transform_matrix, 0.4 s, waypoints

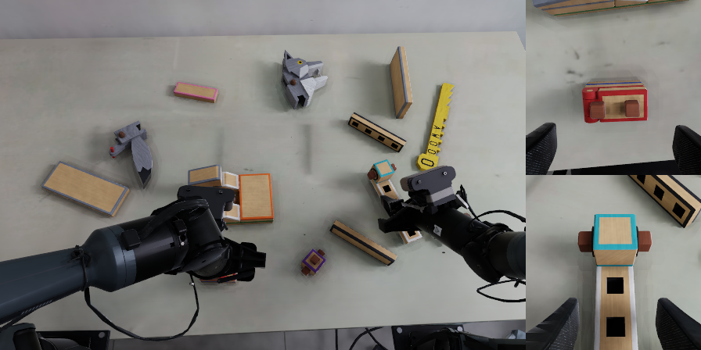R 278 -282 54, 67 23 -71, 32 -95 0, 52. L 145 61 110, 9 -1 -100, -10 -99 0, 84. Camera 4 0 717, 44 -3 -90, -2 -100 2
right matrix: 0.672 0.320 0.668 0.278 0.223 -0.947 0.229 -0.282 0.706 -0.005 -0.708 0.054; gripper: 0.052
left matrix: 0.991 -0.100 0.088 0.145 -0.100 -0.995 -0.012 0.061 0.089 0.003 -0.996 0.110; gripper: 0.084

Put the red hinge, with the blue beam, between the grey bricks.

right gripper: 0.054
left matrix: 0.991 -0.041 0.130 0.151 -0.040 -0.999 -0.006 0.060 0.130 0.001 -0.991 0.035; gripper: 0.085
